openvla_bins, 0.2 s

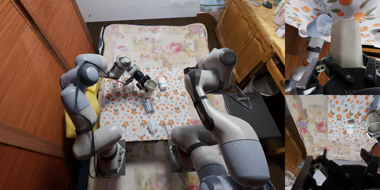R 306 -135 890, -2 1 100, -100 8 -2, 88. L 62 -49 1167, 68 73 6, 57 -58 59, 77. Camera 1102, -2 -49 -87

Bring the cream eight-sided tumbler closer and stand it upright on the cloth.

128 128 128 128 128 128 255 130 133 133 133 145 134 107
